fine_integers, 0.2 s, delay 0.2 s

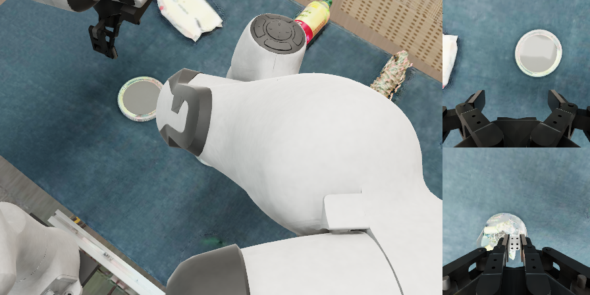R 377 87 109, -5 15 -99, -95 -32 0, 14. L 425 381 131, 0 0 -100, -98 -17 0, 85. Camera 55 -116 902, 34 24 -91, 58 -82 0
37737,8669,10939,-24697,17802,1908,1412,42474,38084,13117,-24051,20199,-33,8484

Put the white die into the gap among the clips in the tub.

38576,12905,8536,-24168,18639,1656,0,42467,38084,13109,-24053,20198,-34,8479
